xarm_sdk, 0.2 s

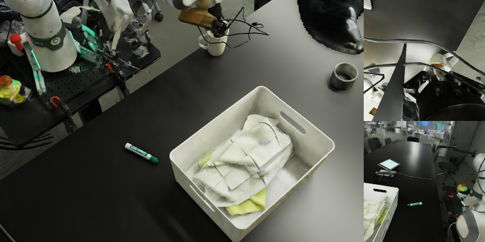R 283 513 86, 20 21 -96, -93 -25 -25, 15. Camera 1005 -240 1101, -43 34 -84, 63 78 0
arm.set_servo_cartesian([283.4, 512.6, 86.1, -165.2, 8.7, -72.8])
arm.set_gripper_position(147)

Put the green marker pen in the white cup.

arm.set_servo_cartesian([283.4, 513.0, 87.5, -165.2, 8.7, -72.8])
arm.set_gripper_position(145)
